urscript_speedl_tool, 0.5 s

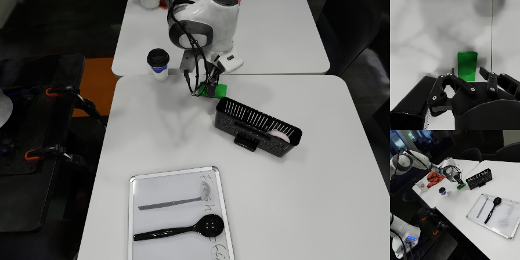R 61 639 496, -1 100 2, 19 -1 98, 78. Camera 666, -1 89 45, 100 1 0

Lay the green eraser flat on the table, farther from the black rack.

speedl(in_tool([-0.001, -0.001, 0.002, 0.00, 0.00, 0.00]), a=5)
rq_move(29)
